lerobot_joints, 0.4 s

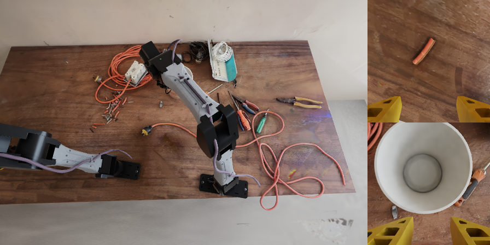R joints 44 115 111 -71 22 41, 359 32 177, 43 -11 -90, -2 -99 11, 33. L joints 98 104 85 -66 6 64, -35 583 113, 8 9 -99, 56 -83 -3, 50. Camera -46 -70 826, 35 5 -94, 16 -99 0
{"right_j1.pos": 44.1, "right_j2.pos": 115.3, "right_j3.pos": 110.5, "right_j4.pos": -70.8, "right_j5.pos": 22.2, "right_j6.pos": 41.2, "right_grip.pos": 35, "left_j1.pos": 98.0, "left_j2.pos": 103.9, "left_j3.pos": 84.6, "left_j4.pos": -66.0, "left_j5.pos": 5.8, "left_j6.pos": 63.8, "left_grip.pos": 53}

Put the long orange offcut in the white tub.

{"right_j1.pos": 38.3, "right_j2.pos": 97.0, "right_j3.pos": 94.5, "right_j4.pos": -67.6, "right_j5.pos": 19.2, "right_j6.pos": 35.3, "right_grip.pos": 36, "left_j1.pos": 94.4, "left_j2.pos": 114.1, "left_j3.pos": 91.6, "left_j4.pos": -66.1, "left_j5.pos": 2.7, "left_j6.pos": 84.3, "left_grip.pos": 37}
